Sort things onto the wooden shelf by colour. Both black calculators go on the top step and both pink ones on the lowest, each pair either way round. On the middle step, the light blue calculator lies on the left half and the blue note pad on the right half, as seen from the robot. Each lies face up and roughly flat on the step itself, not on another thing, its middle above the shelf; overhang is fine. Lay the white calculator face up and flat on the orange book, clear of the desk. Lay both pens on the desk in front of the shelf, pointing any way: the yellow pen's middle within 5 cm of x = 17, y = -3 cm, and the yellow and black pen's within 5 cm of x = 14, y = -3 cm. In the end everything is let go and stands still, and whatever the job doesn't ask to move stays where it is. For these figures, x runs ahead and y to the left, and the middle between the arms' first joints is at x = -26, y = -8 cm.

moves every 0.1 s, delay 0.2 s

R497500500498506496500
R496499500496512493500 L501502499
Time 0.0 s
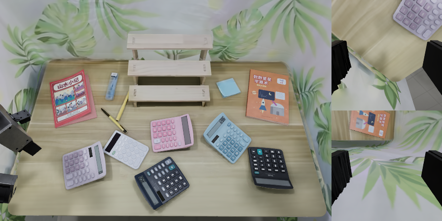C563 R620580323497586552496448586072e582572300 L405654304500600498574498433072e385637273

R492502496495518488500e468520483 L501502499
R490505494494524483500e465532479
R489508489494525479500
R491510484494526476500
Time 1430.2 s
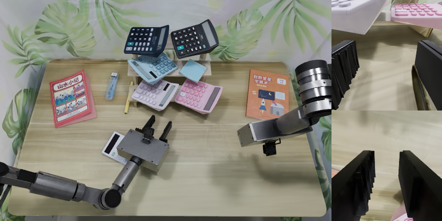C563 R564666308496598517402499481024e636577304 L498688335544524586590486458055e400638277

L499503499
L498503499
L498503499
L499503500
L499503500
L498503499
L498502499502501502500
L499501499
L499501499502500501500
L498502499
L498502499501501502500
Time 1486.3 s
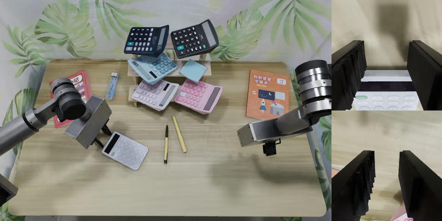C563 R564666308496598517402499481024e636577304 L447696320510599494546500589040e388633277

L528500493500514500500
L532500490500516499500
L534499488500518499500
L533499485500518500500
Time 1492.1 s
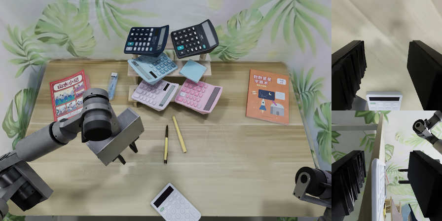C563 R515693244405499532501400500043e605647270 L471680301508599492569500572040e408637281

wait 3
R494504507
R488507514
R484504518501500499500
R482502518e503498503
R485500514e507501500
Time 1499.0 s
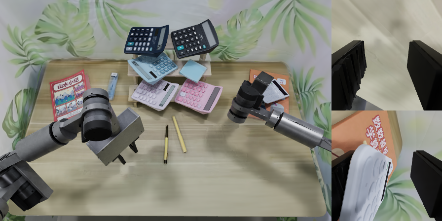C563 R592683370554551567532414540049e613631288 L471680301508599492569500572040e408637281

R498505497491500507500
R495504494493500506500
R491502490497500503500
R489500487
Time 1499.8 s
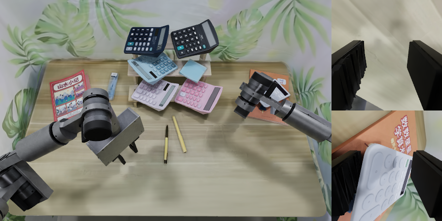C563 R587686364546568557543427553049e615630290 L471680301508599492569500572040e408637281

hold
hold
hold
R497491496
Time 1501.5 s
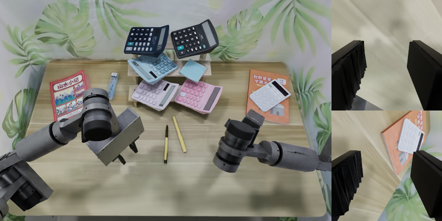C563 R566671321546568557543427553049e600633284 L471680301508599492569500572040e408637281

hold
hold
hold
hold
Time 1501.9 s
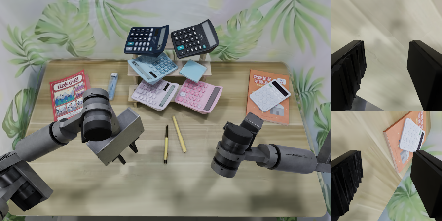C563 R565670320546569557543427553049e598632284 L471680301508599492569500572040e408637281

hold
hold
hold
hold
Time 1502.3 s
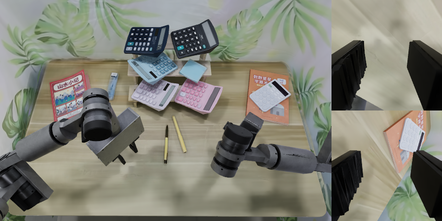C563 R565670320546568557543427553049e598632284 L471680301508599492569500572040e408637281

hold
hold
hold
hold
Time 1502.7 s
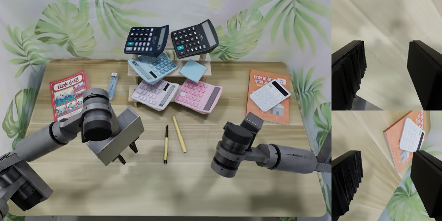C563 R565670320546568557543427553049e598632284 L471680301508599492569500572040e408637281

done
